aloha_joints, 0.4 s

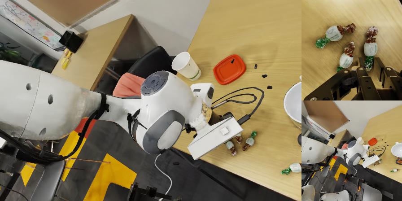R joints -26 27 0 -139 1 167 -65, 425 -211 16, -1 0 -100, -60 80 1, 21. Camera 229 -514 604, 37 71 -60, 26 -70 -67
[-0.459, 0.478, -0.005, -2.423, 0.009, 2.915, -1.136, 0.24]

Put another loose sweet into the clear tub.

[-0.459, 0.482, -0.005, -2.421, 0.009, 2.917, -1.135, 0.22]
